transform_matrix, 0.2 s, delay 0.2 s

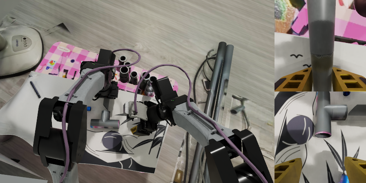R 297 41 67, -5 69 -72, 100 5 -2, 57. L 418 155 28, 17 1 -99, -2 -100 -1, 24. Camera 63 29 828, 42 1 -91, 4 -100 1
right matrix: -0.025 0.999 -0.048 0.297 0.718 0.052 0.694 0.041 0.695 -0.017 -0.718 0.067; gripper: 0.057
left matrix: 0.986 -0.022 0.166 0.418 -0.023 -1.000 0.005 0.155 0.166 -0.009 -0.986 0.028; gripper: 0.024

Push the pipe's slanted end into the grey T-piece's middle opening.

right matrix: -0.024 0.998 -0.049 0.297 0.719 0.052 0.693 0.041 0.694 -0.018 -0.719 0.067; gripper: 0.058
left matrix: 0.989 -0.035 0.142 0.400 -0.036 -0.999 0.003 0.148 0.142 -0.008 -0.990 0.024; gripper: 0.000
